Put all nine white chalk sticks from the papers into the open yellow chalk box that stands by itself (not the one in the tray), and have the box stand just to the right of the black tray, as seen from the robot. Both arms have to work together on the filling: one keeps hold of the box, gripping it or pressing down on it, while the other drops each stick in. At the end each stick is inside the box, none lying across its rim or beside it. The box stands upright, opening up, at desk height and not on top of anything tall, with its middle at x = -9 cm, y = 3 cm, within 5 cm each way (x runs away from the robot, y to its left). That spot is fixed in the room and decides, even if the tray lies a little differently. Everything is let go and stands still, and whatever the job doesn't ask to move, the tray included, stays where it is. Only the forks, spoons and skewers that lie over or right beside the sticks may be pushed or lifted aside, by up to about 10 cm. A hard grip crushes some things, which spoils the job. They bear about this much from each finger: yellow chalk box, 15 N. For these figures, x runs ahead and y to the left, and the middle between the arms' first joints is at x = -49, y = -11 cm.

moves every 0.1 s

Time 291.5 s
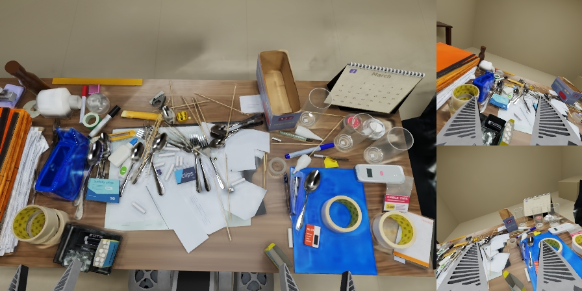C569 R542644244499534594595529490119e562602081 L416648246503537593595469509119e401607082

R501506497500495498500 L502502503499505503500
R502511494500490496500 L504504506499510506500
R504527486498481492485 L511507513498520510487
R505538481497472488485e515483501 L514512517496528515487
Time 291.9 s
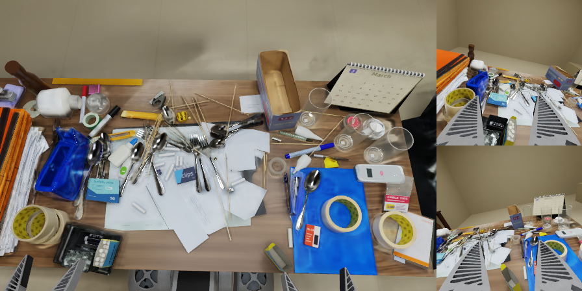C569 R542649242481534592597520512106e567597081 L418651249517541590598480490108e390609089

R507546476496468486481e516497509 L517512521496532517484e424507555
R511547476497468485487 L518512523496534518489e420494567
R509541482498470487484 L517513523496535520485
R505535488499472488491e525522531 L516512522496534520490
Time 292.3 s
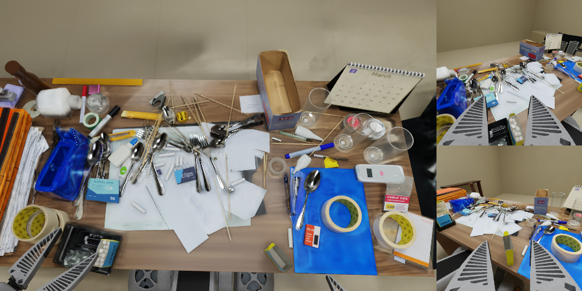C569 R544667232450545574584504554081e576598088 L425658256545554571584501446085e363605116

R501536497500484493500e507530522 L512513523496534521485
R501536507501497498500 L510512524496534521489
R498526506 L510511525497534520485
R500514507 L509509526498534521490
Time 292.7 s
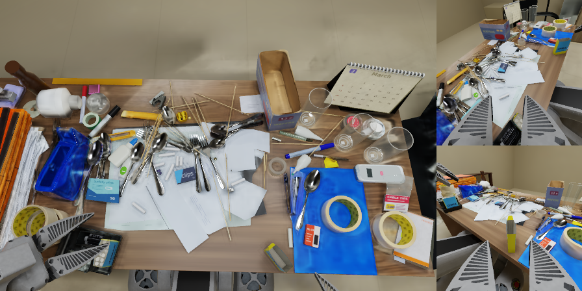C569 R544680232446547570579501561079e577607094 L431666262556572541547513413063e349588150

R500506504 L506506528498534521485
R501501502e495507500 L504502531498535522489
Re494507499 L506498540499541524485e521540598
L514497547498550527490e534530622
